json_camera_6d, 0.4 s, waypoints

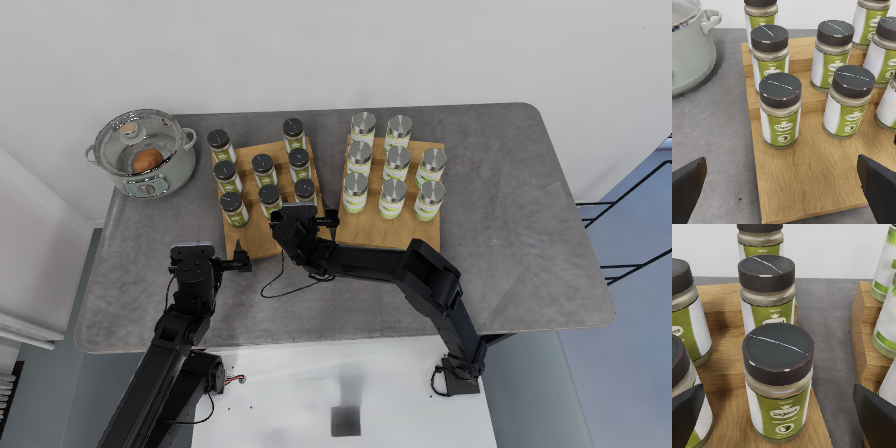R -80 -53 981, -5 -69 72, 100 -4 2, 88. L -268 48 862, -4 -59 81, 100 -5 2, 88. Camera 976, 0 -46 -89
{"right": {"position": [-0.080, -0.053, 0.981], "rotation": [-0.016, -0.723, -0.690, 0.999, -0.043, 0.022], "gripper": 0.088}, "left": {"position": [-0.268, 0.048, 0.862], "rotation": [-0.027, -0.808, -0.589, 0.999, -0.046, 0.017], "gripper": 0.088}}

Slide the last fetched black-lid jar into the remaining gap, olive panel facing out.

{"right": {"position": [-0.050, -0.048, 0.903], "rotation": [-0.014, -0.728, -0.686, 0.999, -0.036, 0.018], "gripper": 0.088}, "left": {"position": [-0.268, 0.048, 0.862], "rotation": [-0.028, -0.809, -0.588, 0.999, -0.047, 0.016], "gripper": 0.088}}
